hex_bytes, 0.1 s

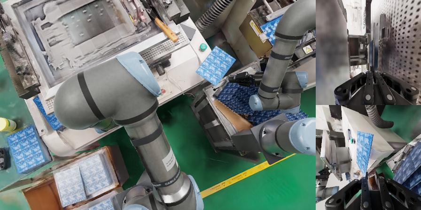R 388 1039 340, -84 52 16, 50 85 -17, 26. L -221 804 402, -46 25 85, 12 97 -21, 2. Camera 858, 0 98 19, 100 0 0

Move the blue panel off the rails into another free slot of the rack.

801804802800800800B1A800800800800800800FF4
